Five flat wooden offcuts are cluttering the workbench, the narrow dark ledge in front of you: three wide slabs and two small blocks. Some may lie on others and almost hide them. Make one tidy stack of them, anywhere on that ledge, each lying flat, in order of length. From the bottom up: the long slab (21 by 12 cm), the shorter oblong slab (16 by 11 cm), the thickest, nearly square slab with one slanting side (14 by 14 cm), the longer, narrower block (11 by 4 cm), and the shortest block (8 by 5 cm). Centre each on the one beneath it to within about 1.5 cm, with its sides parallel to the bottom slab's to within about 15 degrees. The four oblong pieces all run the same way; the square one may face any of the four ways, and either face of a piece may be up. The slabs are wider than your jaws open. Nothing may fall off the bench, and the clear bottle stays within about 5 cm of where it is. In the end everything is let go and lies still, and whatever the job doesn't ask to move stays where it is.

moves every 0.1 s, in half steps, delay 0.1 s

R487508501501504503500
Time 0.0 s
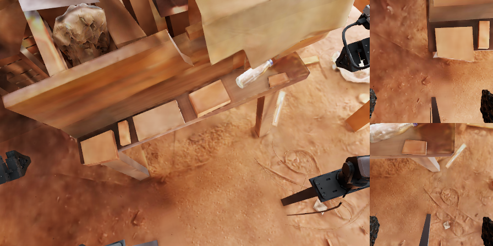C564 R597642358484590541596503529094 L364639290486587547596500529094

R472516504500510507500
R448530507501518513487
R433530512505526518487
R436524516507532519493
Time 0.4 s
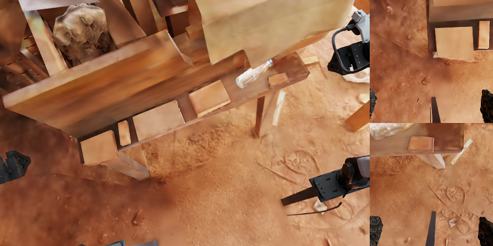C564 R589648357482591537596508527082 L364639290486587547596500529094

R437520522511538521490
R436522526512540522490
R431526527511542524494
R454508525512534519500
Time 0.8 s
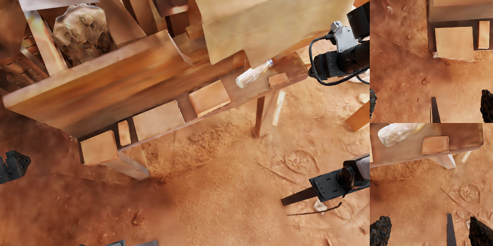C564 R579655357480590538598515516072 L364639290486587547596500529094

R451506528513536520490
R446514530512538522490
R427528525509538522495
R449516525510532518500
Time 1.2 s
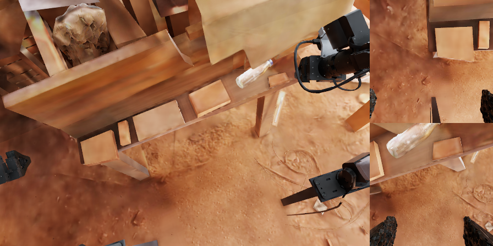C564 R569660358478588542597523502062 L364639290486587547596500529094

R448518531509534520489
R444526533509536520489
R427538530505538522494
R445528527505530518500
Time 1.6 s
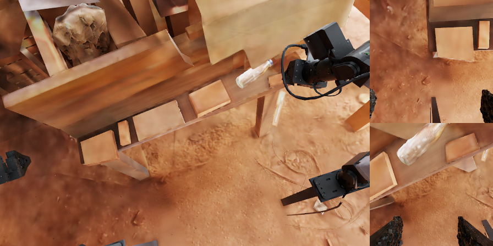C564 R561664360477586545595530492052 L364639290486587547596500529094

R446524530507534519490
R440524531509536520490
R425534529508536521495
R446528525505530518500
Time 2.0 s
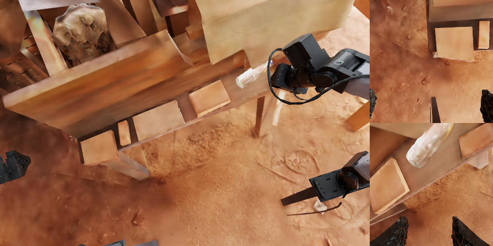C564 R551670361476584548591537480042 L364639290486587547596500529094

R448528526507532519489
R442526528508536521489
R425536526507536523494
R446530523505530518500
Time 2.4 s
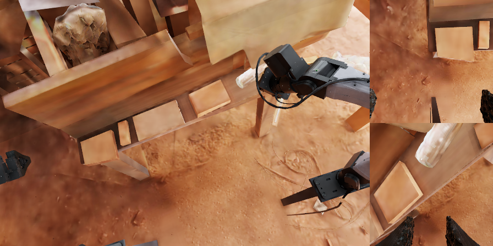C564 R542676363475582551584544470032 L364639290486587547596500529094

R446528525505532518490
R442526528508534521490
R426534527508536521495
R440520524507530519500
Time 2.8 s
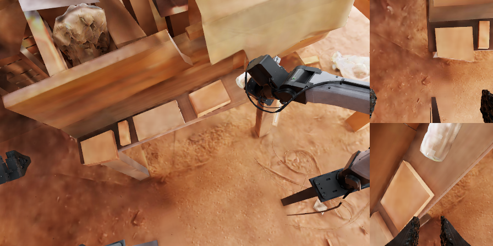C564 R532685363477581553576549458022 L364639290486587547596500529094

R437512529509532522489
R428502535512534526489
R413508537512536529494
R433506528509528522500
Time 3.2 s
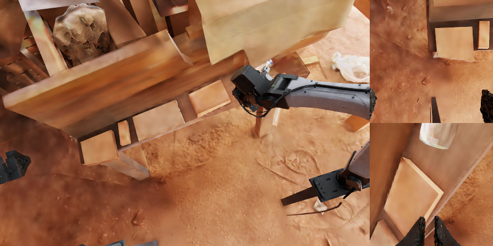C564 R522691365477580556566555449012 L364639290486587547596500529094

R436508531509530522495
R433508536511534524495
R421514540510534525500
R424524546509532522496
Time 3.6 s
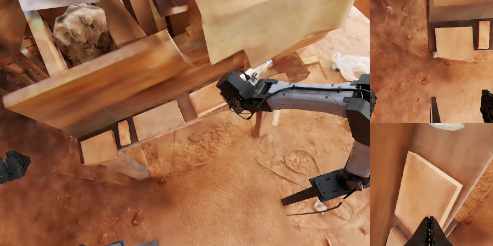C564 R515696367478578559557559443004 L364639290486587547596500529094

R433526557508532521500
R447514559510526518500
R455514568509524515500
R460514574508522514500
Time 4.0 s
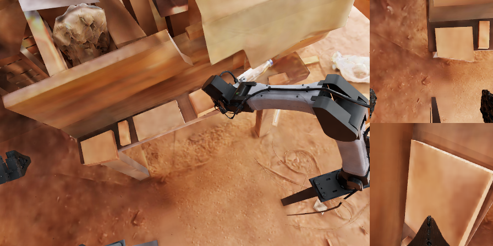C564 R505702372479576561545563437000 L364639290486587547596500529094

R465512570507518511500
R479514572506516509500
R486512567506514506500
R485510561506512506500
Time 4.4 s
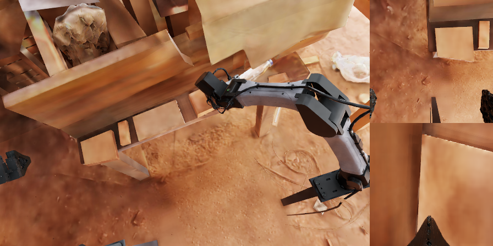C564 R499705380478574563539566436000 L364639290486587547596500529094

R489508547505510503500
R492510540503508502500
R494508536503508502500
R495508537502508501500
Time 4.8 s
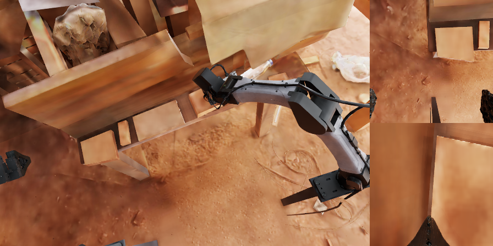C564 R496706385478573565536568436000 L364639290486587547596500529094

R499510535503506499500
R501512532501506498500
R504514528499506497500
R502514530
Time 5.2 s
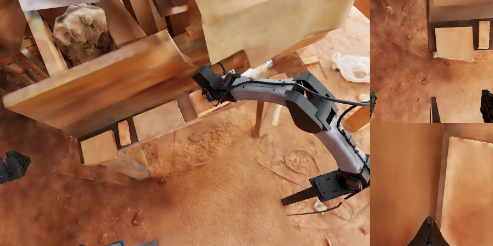C564 R495707389478572566533569436000 L364639290486587547596500529094

R506514525
R508516517499504494500
R510516511497502493500
R509516508497502493500
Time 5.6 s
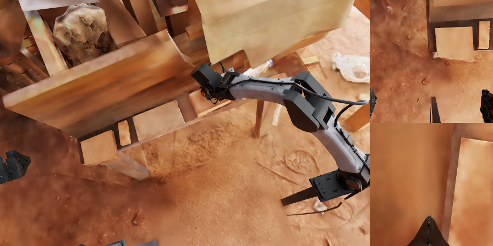C564 R494706391478571567532570436000 L364639290486587547596500529094

R509516508497502493500
R509516508497502493500
R508516510497502493500
R508516510497502493500
R509514508499502494500
R510512506
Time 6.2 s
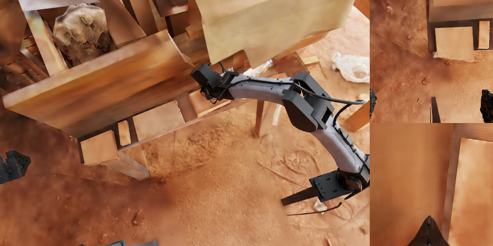C564 R494707392478571566532570436000 L364639290486587547596500529094

R508510505
R508510505
R509514508
R508518510
R508528514
R505538518
R503546518
R501544517
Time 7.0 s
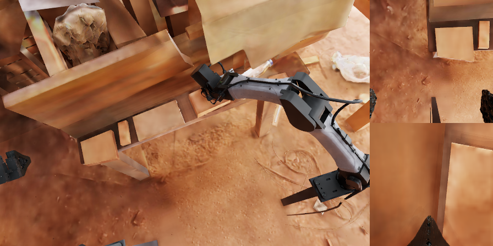C564 R495711392480573565534568435000 L364639290486587547596500529094

R498534511
R501536503
R505538492
R510540480
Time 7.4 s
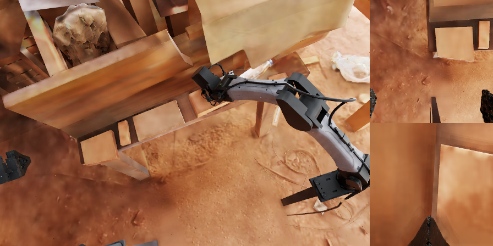C564 R495714393479572566532569435000 L364639290486587547596500529094

R517538468
R527536458495500492500
R531534446492500490500
R534534439490500486500
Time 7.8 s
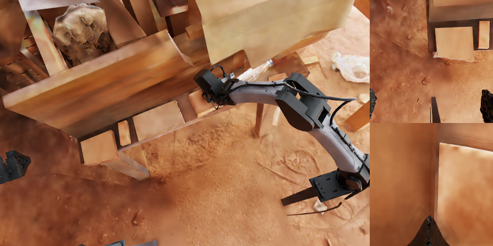C564 R494715393476567570528574439000 L364639290486587547596500529094

R533534436488500485500
R532536438486500484500
R528532444488500485500
R524526451489500488500
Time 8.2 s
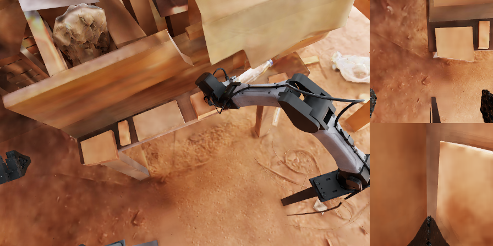C564 R496714390476566571528575439000 L364639290486587547596500529094

R518502460491498492500
R512478465495498497500
R504446472500498504500
R496414481505498510500
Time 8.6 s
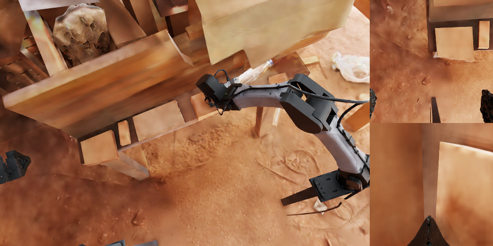C564 R497713388476567571528574439000 L364639290486587547596500529094

R496398476509496515514
R501388472516496520506
R519406451518494516506
R527422439524492515500
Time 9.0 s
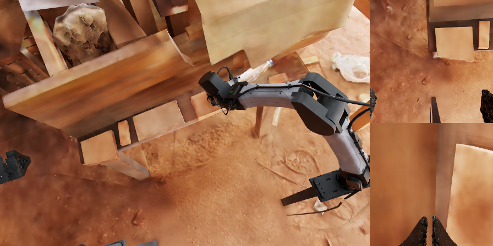C564 R499705384474565572526576441007 L364639290486587547596500529094

R523436448523492512500
R525438452526494512507
R529434454529494514507
R532436454529496514500
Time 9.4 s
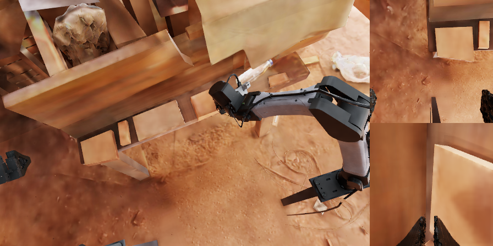C564 R506702374469561573528579445013 L364639290486587547596500529094

R530438448534494517512
R527442446537494521512
R526448450534496521506
R524452451536496525514
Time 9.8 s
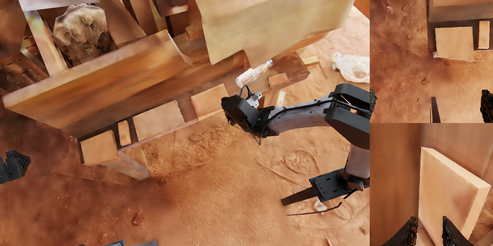C564 R513703363465554576530584454026 L364639290486587547596500529094

R522452450539496532514
R520454456536496530508
R512466465535496531514
R505474477535498534514
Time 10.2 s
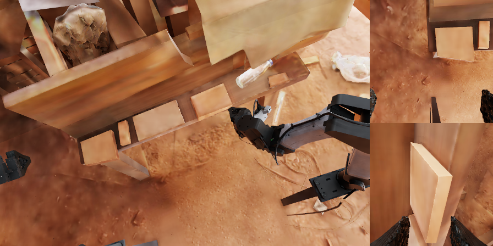C564 R519705353458544580527589465043 L364639290486587547596500529094

R501482487528500527507
R502502494523500519512
R495494504521502520512
R497500505519502519506
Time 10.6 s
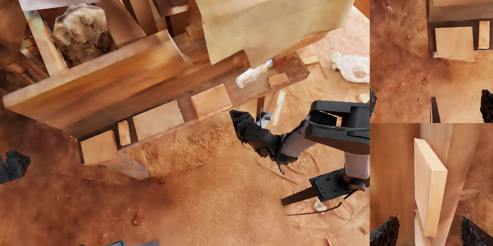C564 R519709351453532583519595475064 L364639290486587547596500529094

R502502501515502514500
R498492506513502513505
R499488509511502512505
R498490511511502509500
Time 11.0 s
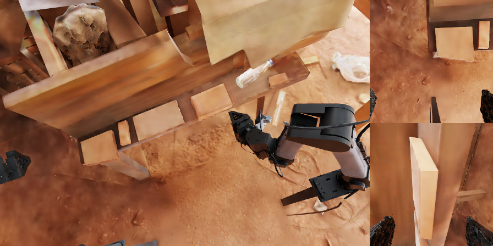C564 R519713351452528583517596478069 L364639290486587547596500529094

R495494511511500509500
R494490513511500509500
R491484518508500510500
R488478523508500510500
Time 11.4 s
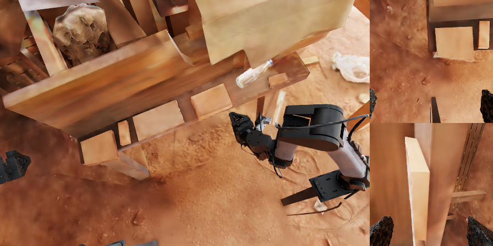C564 R520715352452527584517596479069 L364639290486587547596500529094

R486476519508500510500
R486480510506498509500
R488486504506496506500
R491486504506496506500
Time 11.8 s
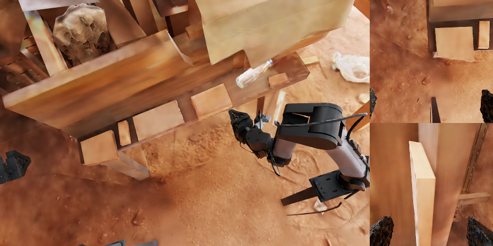C564 R519714354453525585515597480069 L364639290486587547596500529094

R491486504506496506500
R491486504505498508500
R491484504505498508500
R491486504503498507500
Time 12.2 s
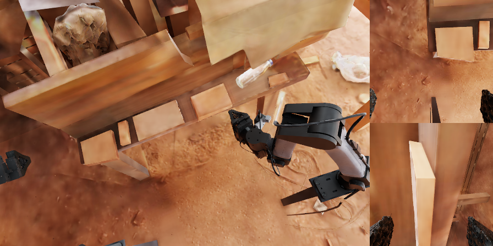C564 R519714354453525585515597480069 L364639290486587547596500529094

R484488507506498506500
R478488509507500507500
R461496518510504506500
R450498523515510507500
R449500529516512505500
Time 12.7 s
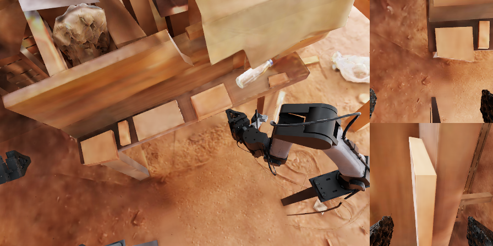C564 R515715356453523585514597482069 L364639290486587547596500529094

R455500531516514505500
R466498531512510503495
R474496533509508501495
R487496532507506500495 L503508502500502504500
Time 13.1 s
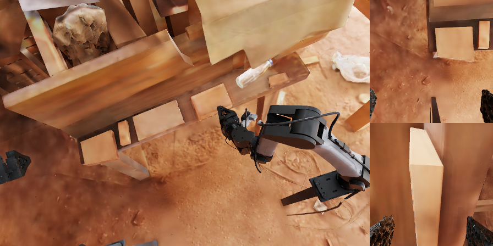C564 R507716361456517588510599486066 L364639290486587547596500529094

R490498531504504498500 L507516504500506507500
R500506526503504495500 L518538513502512520500
R502508523502504494500 L523546519506518532500
R502506523502504494492 L527548524510524544493
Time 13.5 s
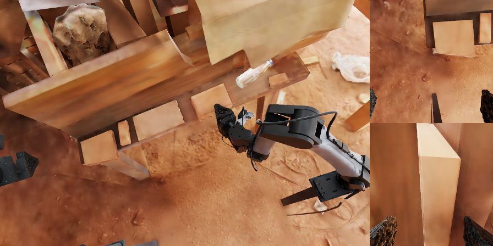C564 R505715362456514589508599488063 L367646291488589544597502524094

R502506523502504494492 L519542531516524550493
R502502523 L501520532518516542500
R502496523504504498485 L498520534517516544500
R502494523504504498485 L502524539518518547500
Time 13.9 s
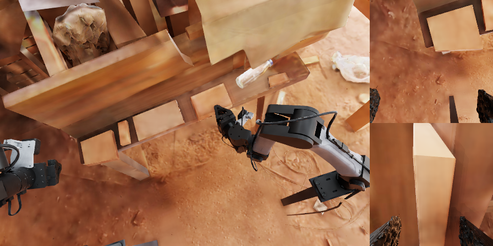C564 R505716362456516589510599487051 L373658293480587546598517511088

R502488523504504500492 L504518531515518540500
R501478524505506503483 L506522532517518541494
R501476524505506503483 L504522538519518545494
R501474524505506503490 L507516530517516537500
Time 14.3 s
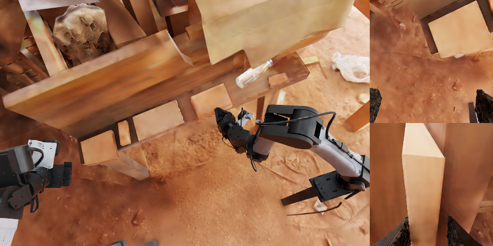C564 R505717362457517589512598487030 L377667296471582550594533500084

R507476523503504499483 L508518533518518539500
R506476520503504499484 L506518539520518543500
R505476522503504499486 L509514534519516538500
R505476522503504499477 L511518535518518539494
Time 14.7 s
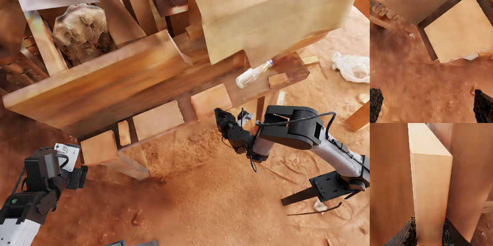C564 R505716362457516589511599488024 L381677298465577554587548488083

R505474522503504499477 L509518541521518542494
R505474522503504499477 L508514536518516535500
R506468520504504500490 L512522538514516537500
R505460518506504502490 L515526545518518539500
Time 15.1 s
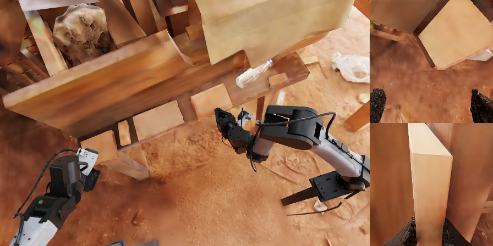C564 R505716362457516589511599488024 L384685301461569560577561480077

R505460518506504502490 L514522537516516534500
R505444515510504504490 L514526535514518537494
R507428511515504507490 L517520544519518541494
R507426511515504507490 L516512538519516533500
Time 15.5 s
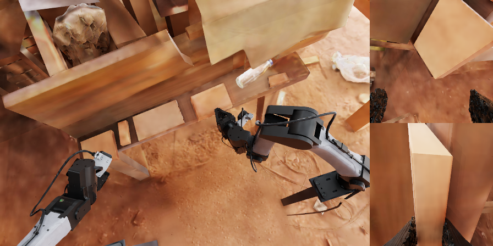C564 R505716362457516589511599488024 L388694304457563565563572472073

R501412506520504510490 L519520531518518535500
R497396501523504512490 L521514534523520538500
R476392492526506514490 L530528531520524543500
R457388482528506515490 L530532524519524545500
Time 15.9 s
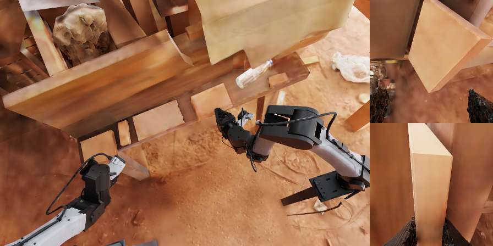C564 R505716362457516589511599488024 L392705306457556571546581464072

R432388476530506516490 L528518527524524544500
R405388466532506520490 L530508531530524542500
R410392470528500523490 L521482530530516528500
R458430483517504518490 L512456529532506513500
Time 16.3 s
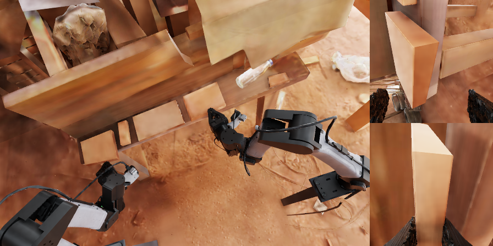C564 R495708358457507590509600496024 L397719305457549576519587455072

R477472488509508508490 L508454533532504509500
R458480488509510508490 L507486526523506512500
R453480485508506510490 L505502515513504513500
R440482472506502506490 L504492517514502509500
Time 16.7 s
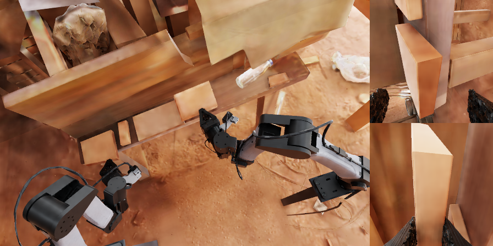C564 R488704356458501591505600501024 L398719308459541581512591461072

R432486465 L506474525519500503500
R442488473 L504478524516498501500
R436492470 L503484518513498501500
R435496468 L502482515512498500500
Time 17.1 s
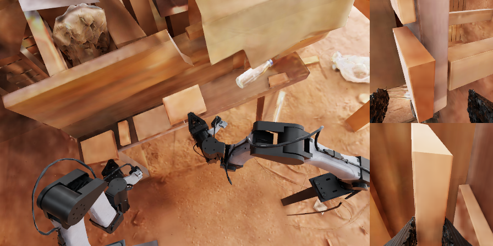C564 R478702352457499590502600502024 L398720309459538583509592463072

R445496475 L500484512509496501500
R439496469 L500484512509496501500
R439498469 L500484512509496501500
R443498474 L500484512509496501500
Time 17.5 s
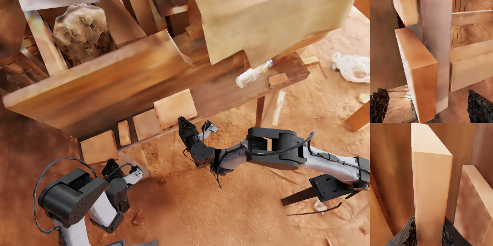C564 R468703348457499591502600502024 L398720309460537584509593464072

R449500473 L500486512509496501500
R457502475 L498486511509496501500
R459502479 L499488509507498500500
R470502484 L498490506
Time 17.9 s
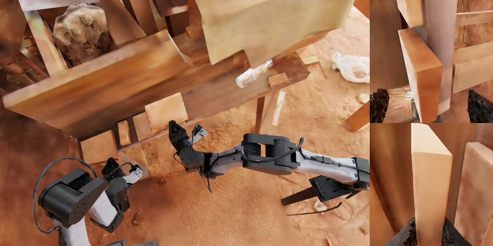C564 R460703344458499591502600502024 L399719310459535584509593465072

R475502487 L498492503
R477500488 L498492503
R477498488 L498492503
R476496485 L498492503
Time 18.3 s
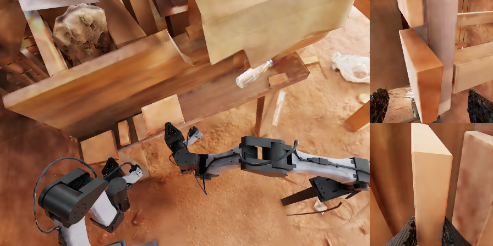C564 R456705344458500591503600502024 L399719310459535584509593465072

R479496484 L498492503
R479496484 L498494503
R481496486 L498494503
R484496488 L498494503
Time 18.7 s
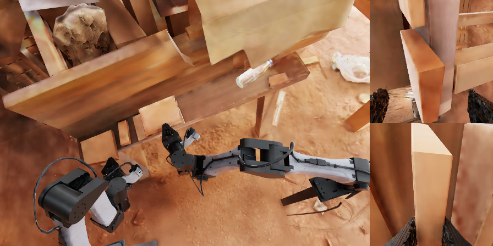C564 R453705343458500591503600502024 L399718310459535585509594466072

R489494488 L498496503
R492492490 L498496503
R495490490 L498496503
R495490490 L498496503
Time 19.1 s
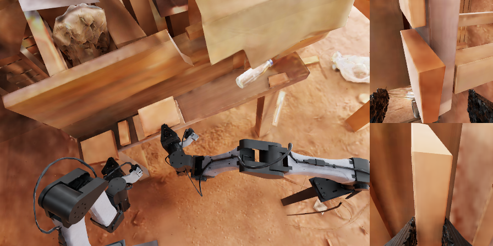C564 R452706343458500591504600502024 L399718310459535585509594466072

R495490490 L498496503
R495488490 L496496502
R495490490 L496496502
R495490490 L498496503
R495488490 L499496502
R495488490 L499496502
R495490490 L499496502
R495488490 L496496502
R495488490 L496496502
R495488490 L496496502
R495490490 L499496502
R495488490
R494490491 L499496502
R495492492 L496496502
R496492495 L496496502
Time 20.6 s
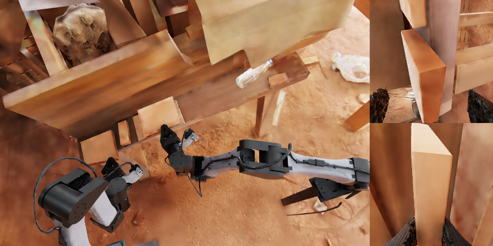C564 R452706342458500591504600502024 L399718310460535585509594466072

R496492495 L499496502
R496492495 L499496502
R496492495 L499496502
R496492495 L496496502
R496492495 L496496502
R497494493 L496496502
R499496494
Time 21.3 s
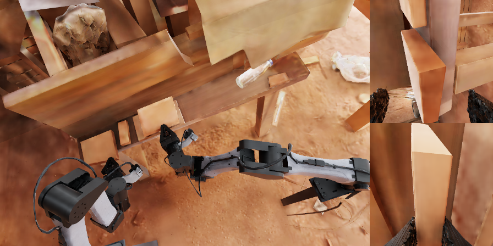C564 R452705342459499591504600503024 L399718310459535585509594466072

R498498496 L499496502
R498498499
R500496500
hold
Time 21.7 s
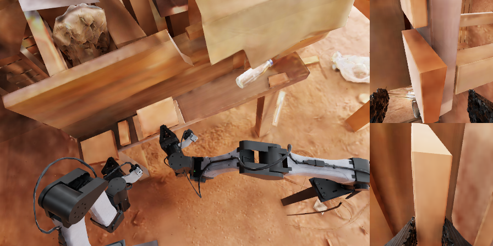C564 R451705341459499591504600503024 L399718310459534585509594467072

hold
R498500499497500501490
R498502496496502500490
R494508494488502497490
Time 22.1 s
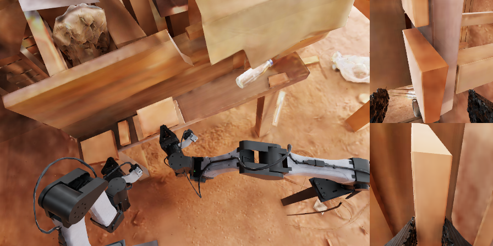C564 R452706341459500591505600503024 L398718310459534585510594467072

R491512492482502495490
R490518489475502494490
R490514489475502494490
R493510493478502498490
